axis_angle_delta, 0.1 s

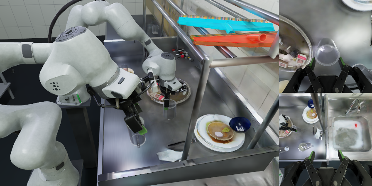R 351 -356 407, 49 1 -87, 2 -100 0, 88. L 573 75 84, 10 1 -100, -26 -97 -4, 88. Camera 284 -774 850, 11 79 -61, 99 -13 1

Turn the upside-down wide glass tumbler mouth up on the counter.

left position: 1.2 -0.4 -0.3; rotation: -0.56 -0.83 -0.06 0.8
